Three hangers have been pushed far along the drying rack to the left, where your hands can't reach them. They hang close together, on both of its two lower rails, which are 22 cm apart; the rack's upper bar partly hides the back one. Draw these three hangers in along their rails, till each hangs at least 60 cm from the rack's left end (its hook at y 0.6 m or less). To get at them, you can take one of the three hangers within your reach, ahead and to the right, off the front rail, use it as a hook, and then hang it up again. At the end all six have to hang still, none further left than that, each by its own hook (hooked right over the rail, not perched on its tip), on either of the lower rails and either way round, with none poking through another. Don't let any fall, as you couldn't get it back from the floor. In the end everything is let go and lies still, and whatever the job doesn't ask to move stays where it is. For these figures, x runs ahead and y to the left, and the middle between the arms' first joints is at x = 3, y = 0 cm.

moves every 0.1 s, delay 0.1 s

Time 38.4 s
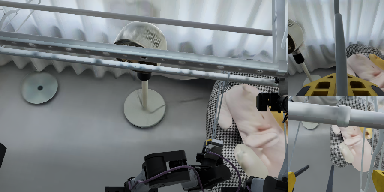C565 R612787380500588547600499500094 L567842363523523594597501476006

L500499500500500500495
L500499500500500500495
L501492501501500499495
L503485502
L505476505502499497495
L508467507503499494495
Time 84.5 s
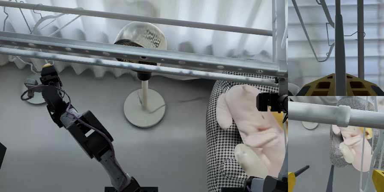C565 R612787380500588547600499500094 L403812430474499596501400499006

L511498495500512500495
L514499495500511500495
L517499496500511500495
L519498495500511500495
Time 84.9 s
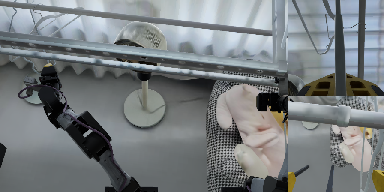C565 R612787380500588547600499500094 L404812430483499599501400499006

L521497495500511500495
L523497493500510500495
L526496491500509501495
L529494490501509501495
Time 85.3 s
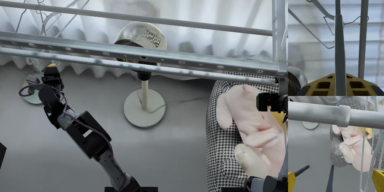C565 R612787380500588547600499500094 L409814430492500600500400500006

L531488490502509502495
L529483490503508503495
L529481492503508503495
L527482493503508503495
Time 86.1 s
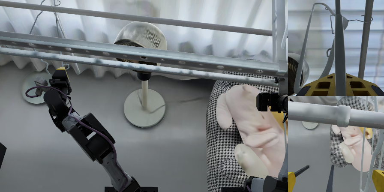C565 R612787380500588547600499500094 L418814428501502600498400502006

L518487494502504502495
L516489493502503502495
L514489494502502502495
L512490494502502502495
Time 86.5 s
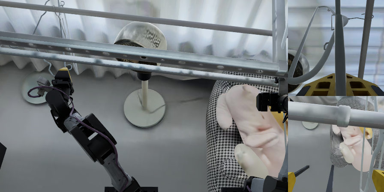C565 R612787380500588547600499500094 L420814427503502600498400502006

L510488495502502502495
L510487495503502502495
L510487495503502502495
L510488495503502502495
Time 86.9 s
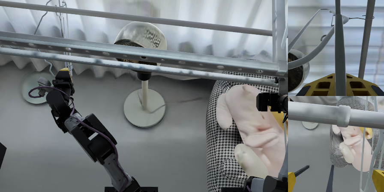C565 R612787380500588547600499500094 L421815427503502600498400503006

L510488495503502502495
L509488495503502502495
L509488496502502502495
L509488496502502502495
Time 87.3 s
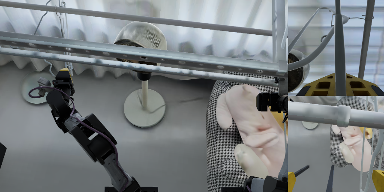C565 R612787380500588547600499500094 L421815427503502600498400502006

L509488496502502502495
L509488496502502502495
L509488496502502502495
L509489496502502502495
L507494497
L504500499
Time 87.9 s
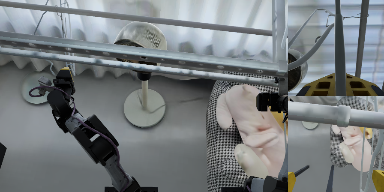C565 R612787380500588547600499500094 L422811426504501600500400501006

L501502499
L501502499
L501502499
L501502499
L501503499
L501502499
hold
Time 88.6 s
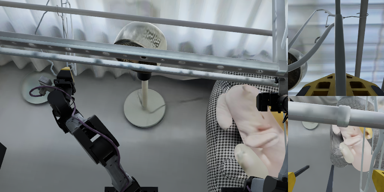C565 R612787380500588547600499500094 L423811426504501600499400501006

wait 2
L506499499501499501495
L511497498
L521496497502498502495
L526492496503498502495
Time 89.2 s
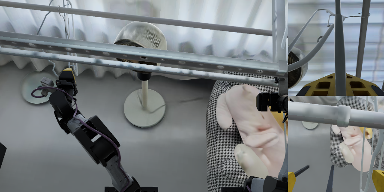C565 R612787380500588547600499500094 L426812425505501600499400501006

L531492495503498502495
L533493494502498502495
L535494493502497501495
L535496493501497501495
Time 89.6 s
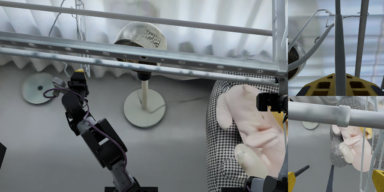C565 R612787380500588547600499500094 L439811424507501600500400501006

L535497493501496500495
L535498493501496500495
L520499496501495500495
L520500496500495500495
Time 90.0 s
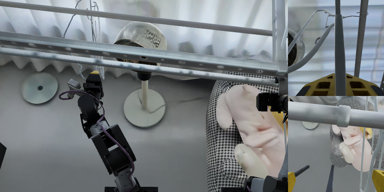C565 R612787380500588547600499500094 L453811421509501600500400501006

L522501496500495500495
L527503493499496499495
L531503494
L527504496498499500495
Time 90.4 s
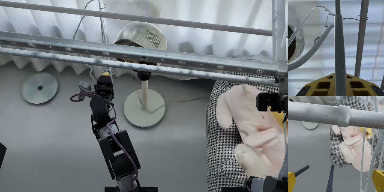C565 R612787380500588547600499500094 L466811419509501600500400501006

L524505496497500499495
L513503497497502500495
L505504498497504499495
L487506496496502499495
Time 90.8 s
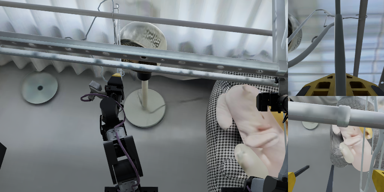C565 R612787380500588547600499500094 L473810418513501599500400501006

L473506494496501498495
L461505489496497498495
L459502485496495498495
L470501486497497498495
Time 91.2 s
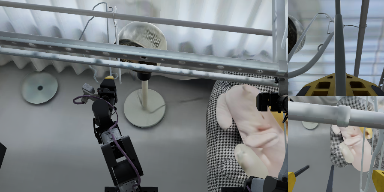C565 R612787380500588547600499500094 L465811415511503599499400503006

L470501484497493498495
L468504483497489498495
L466507483497486498495
L463507479497483498495
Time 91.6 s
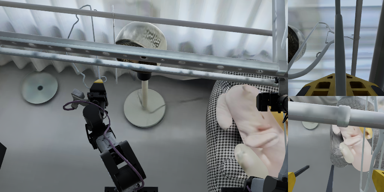C565 R612787380500588547600499500094 L455808410503502600499400502006

L460506476498481498495
L461505475498480498495
L459503474499478499495
L459504473499477499495
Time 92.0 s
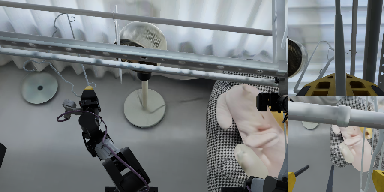C565 R612787380500588547600499500094 L445807402487501599499400501006

L464506477498480498495
L462504476499478498495
L460503475499477499495
L465505478499480498495
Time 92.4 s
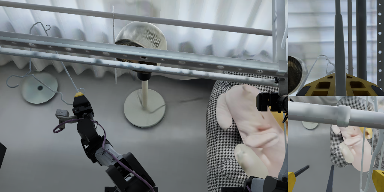C565 R612787380500588547600499500094 L436806395469500595501400500006

L461504478499478498495
L458504477499477498495
L464504480499480498495
L460502480499478499495
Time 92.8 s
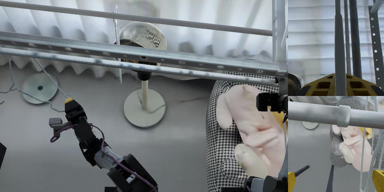C565 R612787380500588547600499500094 L426805388451499587501400499006

L457500480499476499495
L461499483499479499495
L455498486499478499495
L451497489499478499495
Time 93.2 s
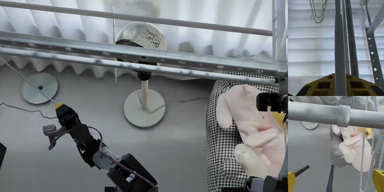C565 R612787380500588547600499500094 L417805383436498577501400499006

L453499491499479499495
L451500496499481499495
L450500502499483499495
L446499508499483499495
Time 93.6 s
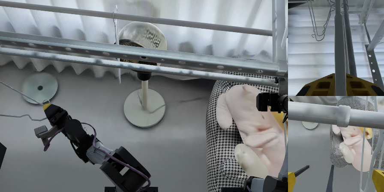C565 R612787380500588547600499500094 L405804382424499565501400500006

L460499504500487499495
L466501508500491499495
L470504512499494499495
L468506517499495499495
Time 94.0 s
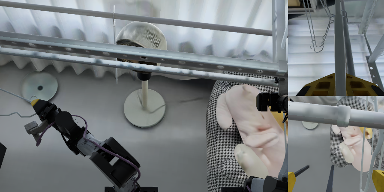C565 R612787380500588547600499500094 L395803385419499558501400500006

L472506516499496498495
L477506512499496498495
L483506508499497498495
L484508507499497498495
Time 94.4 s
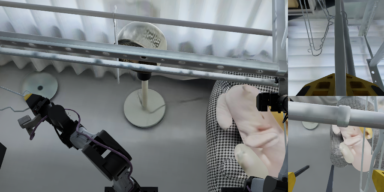C565 R612787380500588547600499500094 L388802390418497557502400499006

L485510507499498498495
L485510508499498498495
L485509508
L486507508
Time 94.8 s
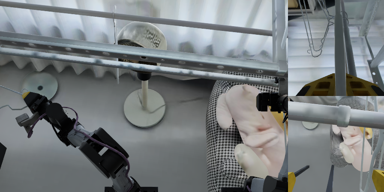C565 R612787380500588547600499500094 L386803392418498557502400499006

L486506509
L487507507
L489508505
L490509502
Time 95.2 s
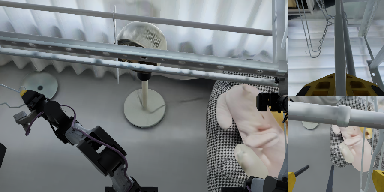C565 R612787380500588547600499500094 L384802394418497557503400498006

L491510501499498498495
L490510501499498498495
L491510502499498498495
L492509502
L492508502
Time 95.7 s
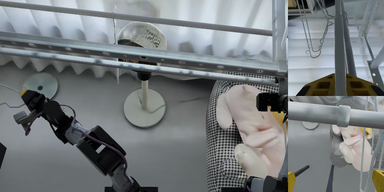C565 R612787380500588547600499500094 L384803394418497557502400499006

L491507501
L491507501
L491508501
L492507502
L492508502
L492508502
L491508502
L492507502
L491507501
L491507501
L491507501
L492507502
L492507502
L492507502
L492507501
L492507502
L493507501
L494505501
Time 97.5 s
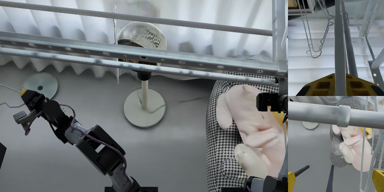C565 R612787380500588547600499500094 L384803394418498557502400499006

L494505501
L494505501
L492507508499499499495
L490509515499500499495
L491509520499501499495
L495509522499502499495
